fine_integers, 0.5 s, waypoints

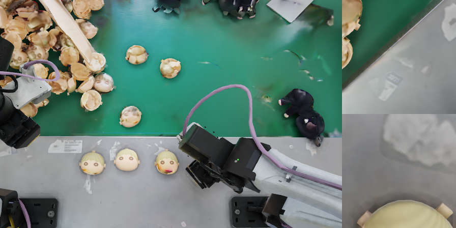R 112 -140 19, 15 12 -98, 66 -75 1, 48. L 181 269 129, 0 0 -100, -67 -75 0, 68. Camera -7 -8 849, 28 -6 -96, -1 -100 6
11215,-13969,1877,-28667,-10853,-2929,4818,18092,26890,12858,-29329,11204,71,6833

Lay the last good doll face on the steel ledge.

11555,-13362,2366,-28458,-10696,-3343,6998,18186,26868,12888,-29248,11085,178,6962
